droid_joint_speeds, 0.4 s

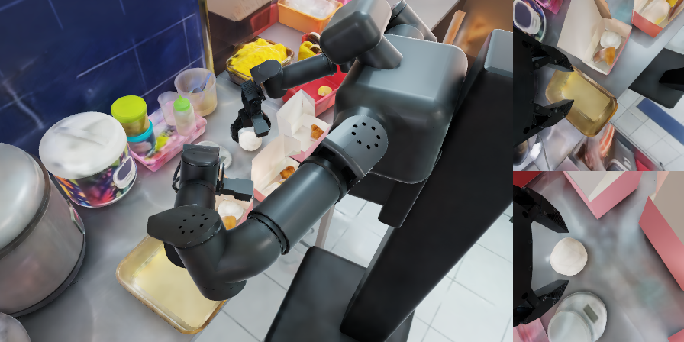R joints -40 -36 62 -79 49 -9 73, 443 -210 26, 8 -8 -99, 67 74 0, 103. L joints -115 76 -137 -132 -27 0 -70, 327 306 207, 12 15 -98, -48 87 7, 67. Camera -77 706 1132, 30 -55 -78, -88 -47 0

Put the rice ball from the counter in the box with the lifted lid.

[0.00, 0.03, 0.02, 0.07, 0.02, -0.02, -0.05, 0.00, 0.00, 0.00, 0.00, 0.00, 0.00, 0.00, 0.00, 0.35]
